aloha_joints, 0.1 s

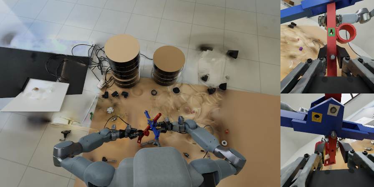R joints -53 40 -19 87 61 5 -65, 299 -31 332, 0 100 1, 87 1 -50, 31. L joints 26 -36 66 -84 -77 -27 55, 275 13 288, 1 -100 0, -87 -1 50, 18. Camera 66 52 1517, 40 -2 -92, -5 -100 0
[0.459, -0.635, 1.154, -1.463, -1.349, -0.478, 0.959, 0.18, -0.919, 0.693, -0.330, 1.513, 1.062, 0.079, -1.138, 0.31]

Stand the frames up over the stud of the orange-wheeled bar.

[0.457, -0.635, 1.152, -1.464, -1.348, -0.479, 0.962, 0.00, -0.919, 0.702, -0.331, 1.519, 1.055, 0.079, -1.120, 0.30]
